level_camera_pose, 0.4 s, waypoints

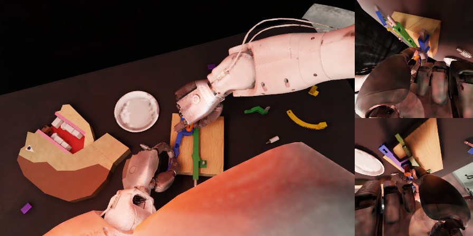R 34 714 258, -11 99 -3, 99 12 10, 16, tips -48 -81 194, -48 -107 196, -28 -77 96, -8 -81 89, 9 -88 81. L -7 736 180, 59 70 39, -54 0 84, 0, tips -46 89 187, -45 95 187, -29 79 95, -10 81 92, 9 87 82. Camera 801, 0 93 37, 100 0 0
R508679315489599497599512510016t500500500i500500500m500500500r500500500l500500500 L498684295559570539446500584000t500500500i500500500m500500500r500500500l500500500

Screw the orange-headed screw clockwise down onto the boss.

R508679314488599501597512480000 L498685295559571538445500584000
